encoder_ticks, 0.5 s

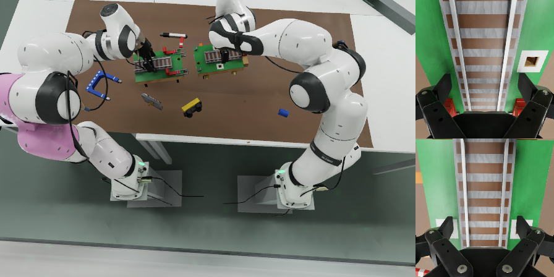R joints 28 23 7 -97 -2 121 114, 536 -21 84, 0 0 -100, -97 -22 0, 87. L joints -45 -12 31 -143 -11 139 -104, 468 297 85, 5 -25 -97, 98 21 0, 87. Camera -195 18 1042, 30 1 -95, 5 -100 1
2372,2307,2125,939,2027,3421,3349,87,1541,1907,2405,425,1928,3629,863,87

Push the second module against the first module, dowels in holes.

2372,2307,2125,938,2027,3421,3351,48,1541,1904,2405,425,1928,3629,863,47
